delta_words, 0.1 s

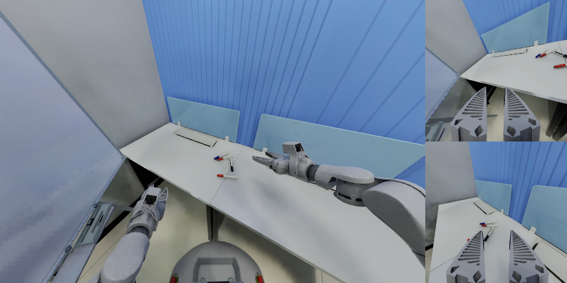R 250 434 468, -35 46 82, 92 0 39, 74. L -252 519 332, -19 45 87, 94 35 2, 50. Base. Camera 664, 0 59 81, 100 0 0

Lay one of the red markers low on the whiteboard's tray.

R right 0 tipaway 0 open 2 L right 0 open 1 B503492489
